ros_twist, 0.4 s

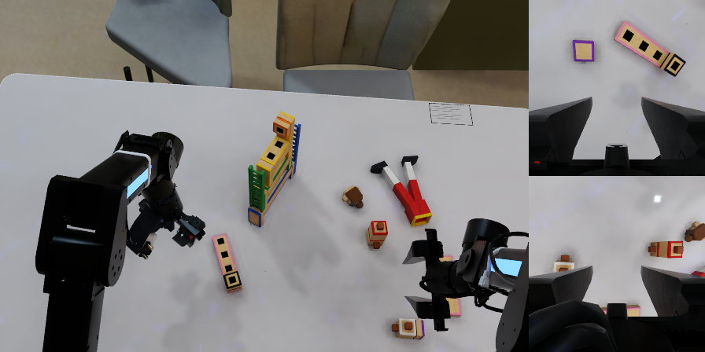R 299 -297 123, 29 31 -91, 95 -2 30, 58. L 412 133 106, -16 -13 -98, -68 -70 21, 58. Camera 6 -11 1023, 50 -2 -86, -4 -100 1

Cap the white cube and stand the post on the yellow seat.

right_twist: {linear: {x: -0.131, y: -0.115, z: -0.102}, angular: {x: 0.49, y: 0.56, z: -0.15}}
right_gripper: {position: 0.059}
left_twist: {linear: {x: 0.104, y: -0.018, z: -0.101}, angular: {x: 0.22, y: -0.30, z: -0.11}}
left_gripper: {position: 0.059}
